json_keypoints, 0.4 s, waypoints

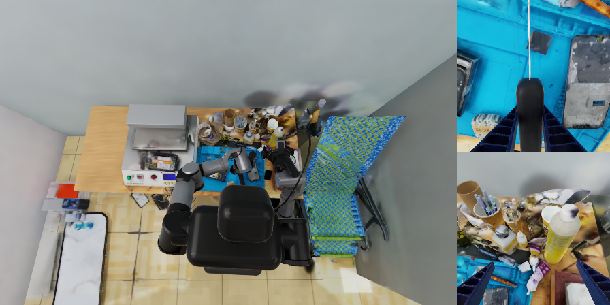R 442 -215 241, 81 13 -57, 16 -99 0, 103. L 321 -38 45, 1 0 -100, 23 -97 0, 30. Camera 64 14 1288, 30 2 -95, 4 -100 -1
{"right": {"points": [345.0, -231.5, 309.3, 432.4, -154.6, 241.0, 452.2, -276.4, 240.8]}, "left": {"points": [320.6, -37.9, 164.5, 327.2, -62.0, 44.5, 315.6, -13.6, 44.5]}}

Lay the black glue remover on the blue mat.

{"left": {"points": [294.3, -16.5, 142.1, 300.5, -34.8, 22.0, 287.7, 2.0, 22.1]}}
